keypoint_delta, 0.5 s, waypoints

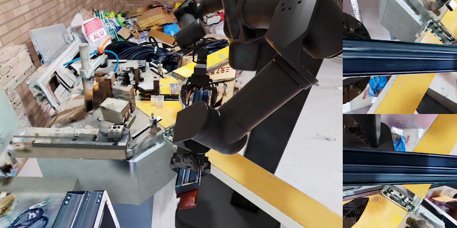R 122 604 851, -6 93 -36, -98 1 18, 105. L 66 604 499, 7 92 39, 99 -1 -17, 69. Camera 643, 0 60 80, 100 -1 0

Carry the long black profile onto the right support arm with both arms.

R498506498501501500501501500 L493499506481499505518498499
